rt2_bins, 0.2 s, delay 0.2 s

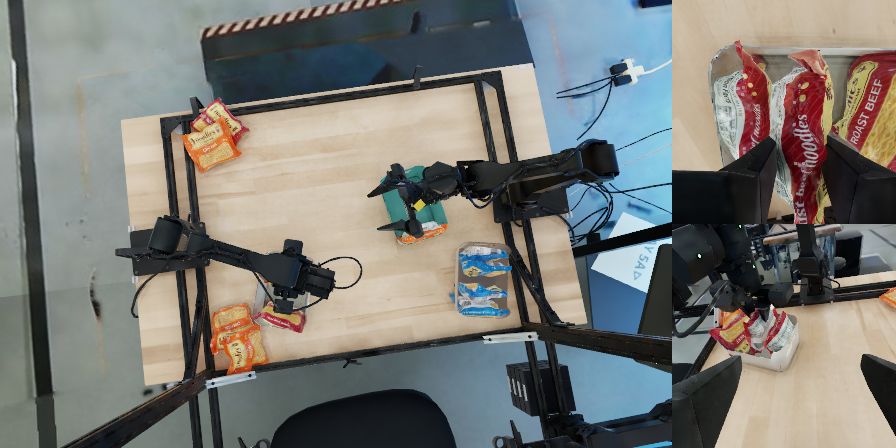R -18 -54 252, -16 91 -37, 98 9 -18, 79. L -135 183 129, -3 6 -100, -96 29 4, 25. Camera -209 74 1448, 15 -2 -99, -15 -99 0

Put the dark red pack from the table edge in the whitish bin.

0 128 128 128 128 128 128 0 129 128 119 128 128 128 255
